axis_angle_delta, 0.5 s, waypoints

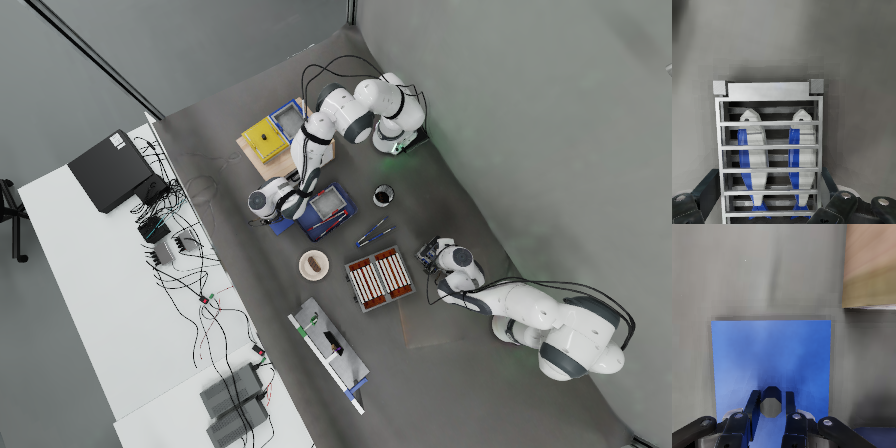R 666 -439 27, -5 0 -100, -99 -16 4, 22. L 135 110 14, 0 -1 -100, -96 -28 0, 78. Camera 563 -58 1479, -8 -15 -99, -86 50 0

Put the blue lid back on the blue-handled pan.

right position: 0.5 0.0 -0.3; rotation: -0.40 -0.91 -0.02 0.7; gripper: 0.0
left position: 0.0 0.0 0.0; rotation: -0.25 0.08 0.97 0.1; gripper: 3.9
